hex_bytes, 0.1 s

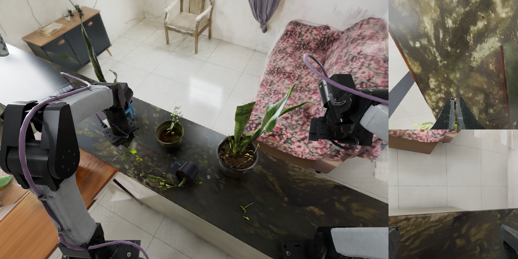R 437 492 333, 53 82 23, 81 -41 -41, 89. L -253 614 382, -7 100 -7, 69 10 72, 2. Camera 692, 0 80 59, 100 0 0

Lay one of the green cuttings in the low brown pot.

8008008008008008000007B085E7A081388F7F5FF9
